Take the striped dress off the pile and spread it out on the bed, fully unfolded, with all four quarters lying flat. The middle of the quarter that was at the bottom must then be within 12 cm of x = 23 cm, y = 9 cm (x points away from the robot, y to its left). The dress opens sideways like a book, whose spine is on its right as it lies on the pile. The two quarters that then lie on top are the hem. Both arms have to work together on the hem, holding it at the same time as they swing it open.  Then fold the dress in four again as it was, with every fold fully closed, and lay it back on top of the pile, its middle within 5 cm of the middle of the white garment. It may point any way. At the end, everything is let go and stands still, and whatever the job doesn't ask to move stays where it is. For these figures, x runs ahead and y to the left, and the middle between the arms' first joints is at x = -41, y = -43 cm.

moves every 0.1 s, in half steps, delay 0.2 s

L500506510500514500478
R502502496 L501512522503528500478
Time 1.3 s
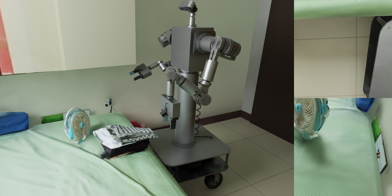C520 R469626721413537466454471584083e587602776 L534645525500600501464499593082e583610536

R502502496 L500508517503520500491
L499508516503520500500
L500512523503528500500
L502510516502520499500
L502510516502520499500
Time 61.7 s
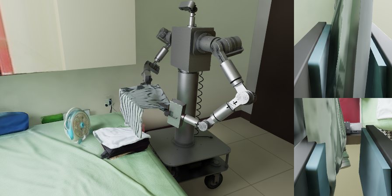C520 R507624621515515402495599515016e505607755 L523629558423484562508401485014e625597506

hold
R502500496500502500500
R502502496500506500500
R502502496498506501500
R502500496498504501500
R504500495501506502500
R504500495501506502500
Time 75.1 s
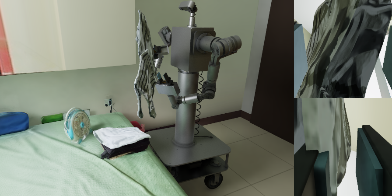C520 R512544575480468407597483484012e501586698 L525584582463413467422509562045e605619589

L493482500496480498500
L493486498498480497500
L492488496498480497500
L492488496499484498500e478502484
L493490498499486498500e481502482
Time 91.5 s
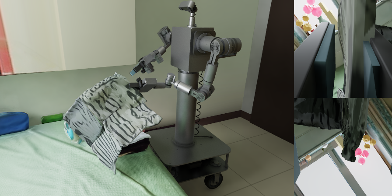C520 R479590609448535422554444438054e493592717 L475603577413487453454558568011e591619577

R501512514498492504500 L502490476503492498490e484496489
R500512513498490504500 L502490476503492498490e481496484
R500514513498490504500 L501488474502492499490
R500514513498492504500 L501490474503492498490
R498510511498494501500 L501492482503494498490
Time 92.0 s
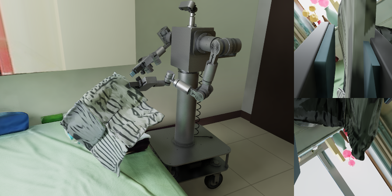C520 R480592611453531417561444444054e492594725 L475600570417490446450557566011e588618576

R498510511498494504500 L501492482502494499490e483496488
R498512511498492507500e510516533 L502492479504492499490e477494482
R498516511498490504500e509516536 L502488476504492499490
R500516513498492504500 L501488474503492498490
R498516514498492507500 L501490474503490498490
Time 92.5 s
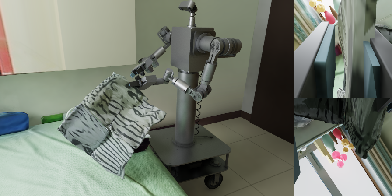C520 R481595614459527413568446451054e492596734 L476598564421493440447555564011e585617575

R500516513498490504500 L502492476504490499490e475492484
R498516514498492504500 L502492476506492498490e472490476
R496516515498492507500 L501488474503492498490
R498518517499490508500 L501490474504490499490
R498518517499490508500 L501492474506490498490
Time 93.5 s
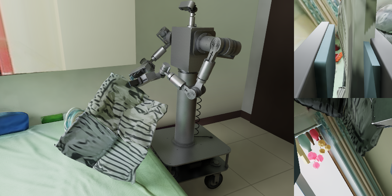C520 R481602621472519406582453467054e496600751 L477594551432503426438552559011e574612569

R501520522498492511500 L504494475509490498490e468482474
R501514514499494508500e527518520 L501494482504492499490e465480464
R499514516499496508500 L498490481504494499490
R504514522497494512500 L503494478509490498490
R505518524499494516500 L505494474509488498490
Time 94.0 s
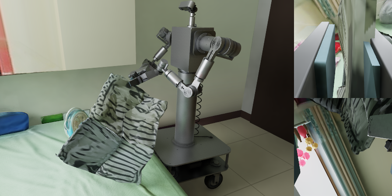C520 R481606625478515404588461474054e502603759 L478592544439509421434549557011e568609566

R502516523501496514500 L504494475510490500490e467476472
R501510514500498507500 L502498486507494500490e470476463
R504510515499498508500 L501492484503494500490
R506510521498496514500 L504498479507490500490
R505514524499496516500 L506498478510490500490
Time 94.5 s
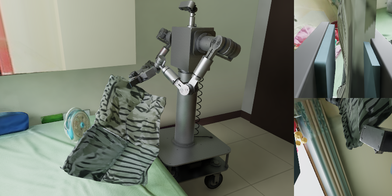C520 R483609631481511402594472479054e510607763 L479591539446516417429545554011e562604562

R506514525499498516500 L506498478510490500490e472474476
R504508515500500507500 L503498488507494500490e473474468
R505508514500498507500 L501492484503494500490
R507508520498496514500 L506498481507490500490
R505512526499500516500 L509500478510488500490
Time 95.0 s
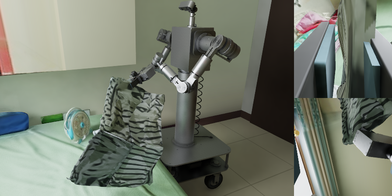C520 R484612636483508402597484481054e519611767 L480590534453522414425541552011e557600559

R506510525499500516500 L507500480510488500490e481478482
R505508514499498508500 L503500488506494501490e482478473
R504508515499498508500 L505498486504494502490
R507508522500498513500 L510502480508490501490
R508510524500498513500 L512502479508488501490
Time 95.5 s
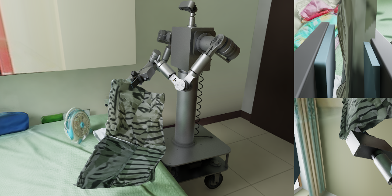C520 R486614641484505401599496484054e528613769 L482590529461528412421538548011e553595556

R508512524499498516500 L513502480508488501490e488482484
R503508518500500510500 L508502487507492502490e487482480
R505508516500498510500 L508500484505492504490
R507510522498496514500 L511504482507490502490
R506512525500498513500 L513506480508488501490
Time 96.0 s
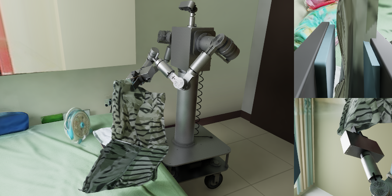C520 R488616647485503401599509486054e535614771 L484590524468534411417535543011e551592553

R506510525500498513500 L514506482510488503490
R506508521498498511500 L511504484508490504490e491484482
R506510521500498510500 L511506484506490505490e490482477
R507510522500498513500 L514504482506486505490
R508510524498498514500 L515506484508486507490
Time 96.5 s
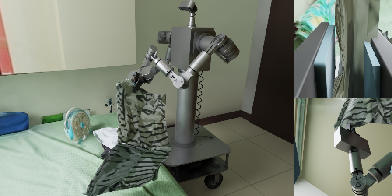C520 R490619653488500401597521488054e540614773 L488591519476539411413533537011e550590551

R506512525500498513500 L512506483508488507490
R506510521501498512500 L512506483508488507490
R507510522500498513500 L514508485508488507490
R508510524500498513500 L515510486508486507490e495488484
R505510524500496513500 L515510486508486507490e497488482
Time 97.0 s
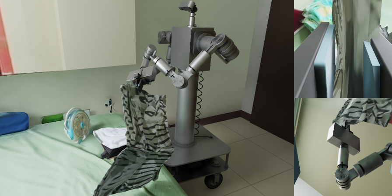C520 R492621659491498400594533491054e544614775 L491592514485543411410531530011e549588549

R506512525500496513500 L514506482506486508490
R505512524500498513500 L514508485506486508490
R507510522498498511500 L515510486507486510490
R507510522500498513500 L515512486507486510490
R508512524500498513500 L515512486506484511490
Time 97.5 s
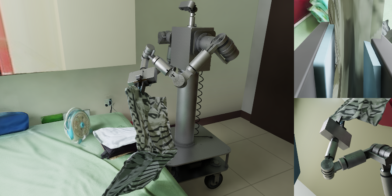C520 R494624666494496400589545493054e546613777 L495594509493547412407529523011e549586546

R506510525500496513500 L515512486506484511490
R505510524500496513500e498494514 L513512488506486511490
R502506513500500507500 L515512486506484511490e500494487
L516516485507482512490e500494487
L515516484507480512490
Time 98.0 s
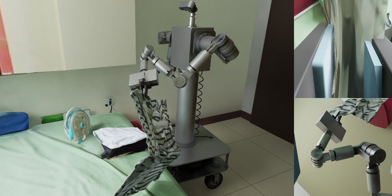C520 R495626672497495400583555495054e547612779 L500597505501551414405526515012e549587545

L516516485507480512490
L515518486505482514490
L514520489505480514490
L514522489505478516490
L513520490504480519490
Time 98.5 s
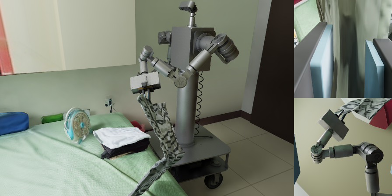C520 R495626672497495400583555495054e547612779 L504601501510557418403524504013e550586543

L511522492504476522490
L510524493504474525490
L511530492505470526490
L514538489506466528490
L518548487508460531490
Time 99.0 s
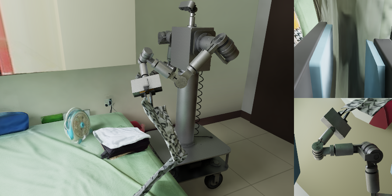C520 R495626672497495400583555495054e547612779 L507604499515560421403524500013e551587543

L519560486511456534490e508506497
L522572486512450539490e509508496
L525584484514444542490
L525584484514444542490
L525596484516440545490e512512496
L525608484519436548490e513514498
L528620484521432552490
L528632484522426556490
L528638484522424556490e517520500
L528650487524420559490e520522500
L528650487524420559490
L526650485524420559490e519520496
L526650485524420559490e521520494
L528650487524420559490e520518493
L528650487524420559490e520518490
L528650487524420559490e520518490
L526650485524420559490e520516487
L528648487524420559490e519516486
L528648487524420559490e521516484
L526648485524422559490e520516483
L528648487524422559490e521514482
L528648487524422559490e520514480
L528648487524422559490e520514480
L500500500500500500490
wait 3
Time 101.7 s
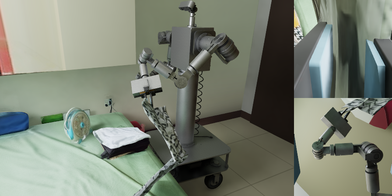C520 R495626672497495400583555495054e547612779 L507605499515560422403524500014e551587542

hold
L500488500502496506490
L500476500503496508490
L499474498503498508490
L499474498503498508490
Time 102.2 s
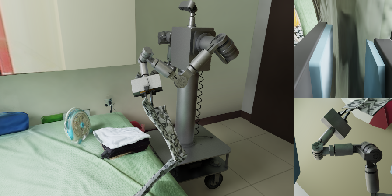C520 R495626672497495400583555495055e547612779 L507604499515562423403523500014e550586542

L499472498505498506490
L499478498504498505490
L499478498504498505490
L499474498505498506490
L499472498505498506490
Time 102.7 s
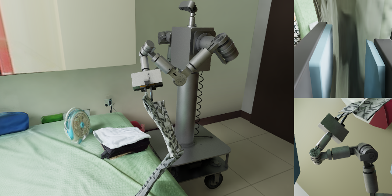C520 R495626672497495400583555495055e547612779 L507597499512566425401517499014e549582540

L499472498505500506490
L499472498505500506490
L499480498
L500480500506500505490
L503476500511498512490
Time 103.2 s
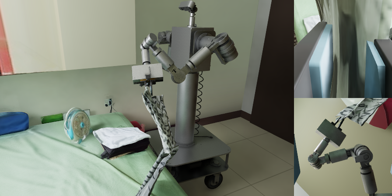C520 R495626672497495400583555495055e547612779 L506590499509569429401510497014e547578538

L502478499510496510490
L501498502511496512490
L504514505514496515489e504518515
L505524504510496510490e506524518
L504528505508498507490
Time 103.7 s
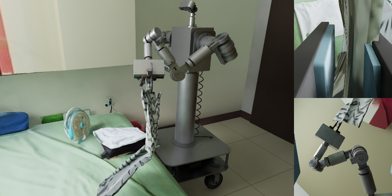C520 R495626672497495400583555495055e547612779 L507587499503577436400496491011e546576538

L504528505506498508490
L505528504506498505490
L504518502
L504516502502500503490
L502524503504500505490
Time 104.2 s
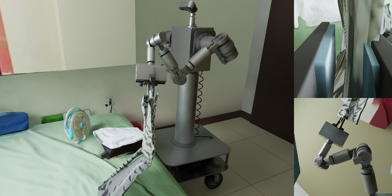C520 R495626672497495400583555495055e547612779 L508594500500581442402489485011e549582541

L504528505505500504490
L505528504505500504490
L505526504502498503490
L505520504501500502490
L502520503502502503490
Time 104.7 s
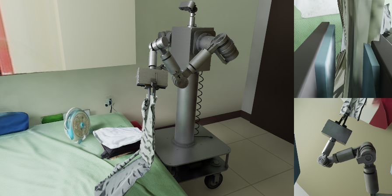C520 R495626672497495400583555495055e547612779 L509601501497583444403483481011e551587543

L505526504502500503490
L506528505504500502490
L506528505504500502490
L506528505502500503490
L505522504502500503490e516514491
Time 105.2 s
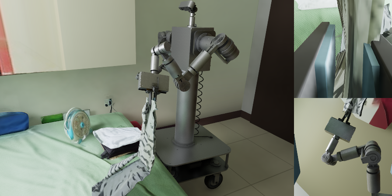C520 R495626672497495400583555495055e547612779 L510607502494584446405479478011e555592545

L507520502504500502490e518512487
L508522501501500502490
L508526504502500503490
L509528506502500503490
L506528505502500503490
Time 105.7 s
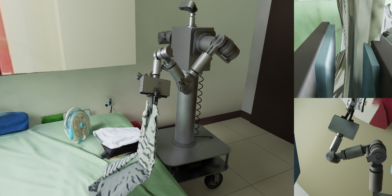C520 R495626672497495400583555495055e547612779 L511613503491585448407474474011e559597545

L505522504e518514491
L508520504501500502490e520514487
L510522503501500504490
L512526506502500503490
L510526507502500503490
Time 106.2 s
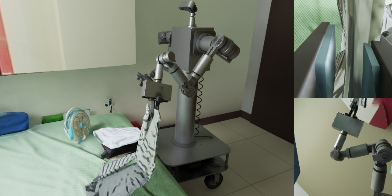C520 R495626672497495400583555495055e547612779 L513619505488586450410470470011e564601546

L509526506502500503490
L508522504
L509520506501500502490
L510524507501500504490
L512526506502500503490e527518502
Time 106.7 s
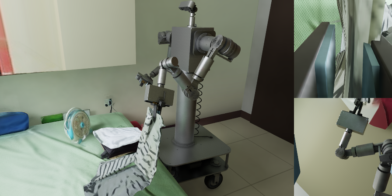C520 R495626672497495400583555495055e547612779 L516626506486586451412466466011e570606548

L512526506502500503490e527516500
L514526505500500503490
L511518504501500502490
L509518506501502502490
L510522507501502504490
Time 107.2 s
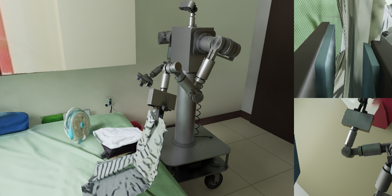C520 R495626672497495400583555495055e547612779 L519632507482586453416462462011e576611551

L513526508502500503490
L512522506501500502490
L511520504501500502490
L509518506501500502490
L508514504
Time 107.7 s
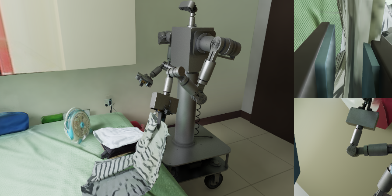C520 R495626672497495400583555495055e547612779 L521638509479586454419459459011e582614554

L508512504500502500490e519508498
L508512504501502502490
L507512502
L507512502500502500490
L505510504
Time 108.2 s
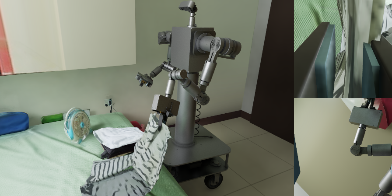C520 R495626672497495400583555495055e547612779 L523641510477586455421456456011e586616555

L505508504500502500490
L504508502
L504508502
L504506502500504500490
L504506502
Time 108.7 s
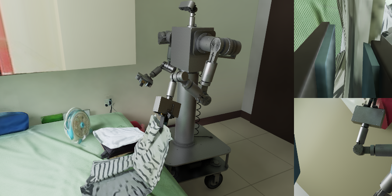C520 R495626672497495400583555495055e547612779 L524644511477586455423456455011e589617557

L506506501499502498490
L503504500
L501504502
L503504500500504500490
L503504500e511502494
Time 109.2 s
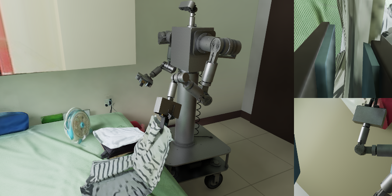C520 R495626672497495400583555495055e547612779 L525645511476586455424455454011e591618558

L503504500
L503504500499502498490
L503504500
L503504500
L503504500
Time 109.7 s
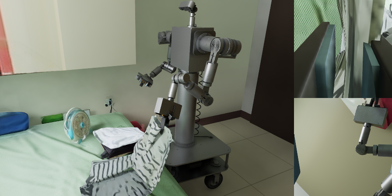C520 R495626672497495400583555495055e547612779 L525646511475586456425454453011e593618557

L503504500500504500490
L501504502
hold
hold
hold
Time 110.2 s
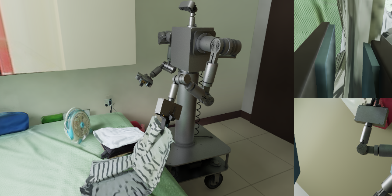C520 R495626672497495400583555495055e547612779 L526647512474586456425453453011e594619558

hold
hold
hold
hold
hold
hold
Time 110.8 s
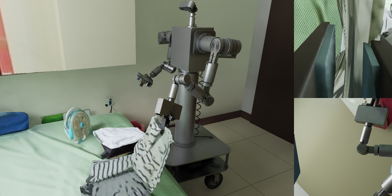C520 R495626672497495400583555495055e547612779 L526647512474586456425453454011e594619558

L491504494501502494490
L482508489502502489490
L478506487503502488490
L478506484503502488490
L486504488502502493490
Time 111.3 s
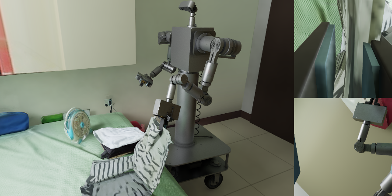C520 R495626672497495400583555495055e547612779 L523648511478588457422458454011e590617556

L486504491502502493490
L482508489503502490490e462484503
L478506487503502490490e458480504
L476508488504500489490
L479506488503500490490
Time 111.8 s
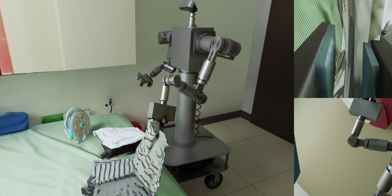C520 R495626672497495400583555495055e547612779 L519650507486590460416467456011e581613553

L480504487503500490490
L479508486504502489490
L478506487503502490490e460474500
L478506487503500490490e458472504
L478508491506500491490
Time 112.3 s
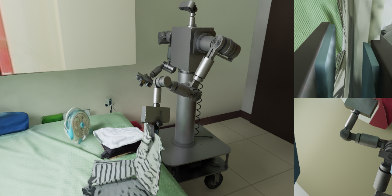C520 R495626672497495400583555495055e547612779 L513652503495593463413478456011e571607549

L479508488503502490490
L480510487503502490490
L480510487503500490490
L480510487503500490490e463460490
L486516491502500493505e470468497
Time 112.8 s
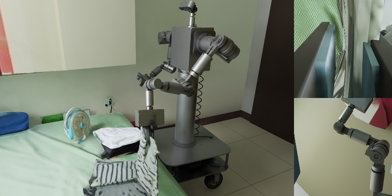C520 R495626672497495400583555495055e547612779 L507655501504594466410488457011e562599547

L489522496
L493518498502500499500
L499514498500500497508
L500516500
L500516500500498500514
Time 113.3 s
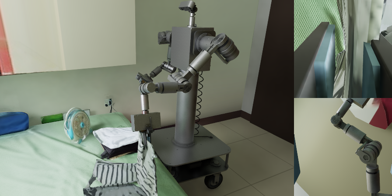C520 R495626672497495400583555495055e547612779 L504660498508594467410493457011e556593545

L501516502
L507512492501498502494
L511504482501496502489
L514504479501494502495
L520510483502492503500
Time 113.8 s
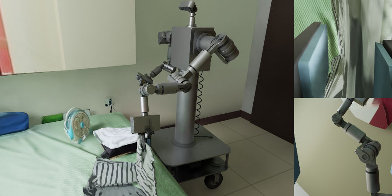C520 R495626672497495400583555495055e547612779 L504661495507594465411490456018e556593543

L516504481501494502500e505506504
L514506479502494503500e505504504
L514504479501494504500
L516504481501496504500
L512504486
